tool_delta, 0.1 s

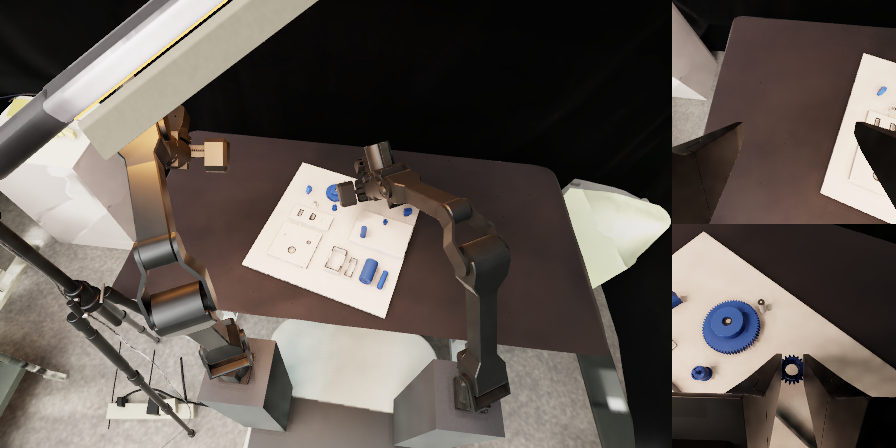R 104 779 644, -20 77 61, 95 0 31, 12. L -282 564 532, -1 81 59, 100 0 1, 79. Camera 848, 2 83 56, 100 -3 0

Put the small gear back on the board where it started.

R473511494503500496488 L500500500500500500501
